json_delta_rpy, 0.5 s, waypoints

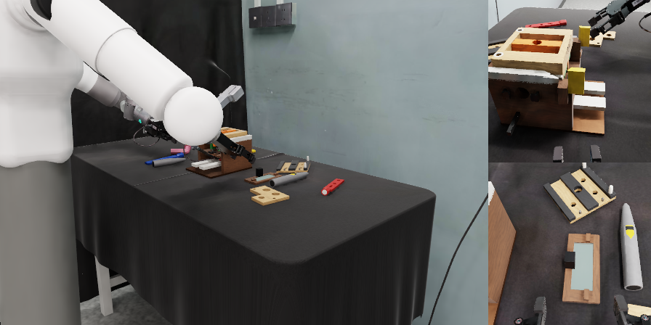R 474 -128 85, 80 11 -59, 12 -99 -2, 64. L 465 208 84, 19 -93 -33, -98 -20 3, 27. Camera -209 -975 360, 61 75 -26, 77 -63 -1

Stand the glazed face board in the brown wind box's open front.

{"right": {"position": {"x": 36.2, "y": 2.0, "z": -67.6}, "rotation": {"roll": -2.2, "pitch": 5.7, "yaw": -5.3}}, "left": {"position": {"x": 0.1, "y": 0.1, "z": 0.0}, "grip": 0.39}}
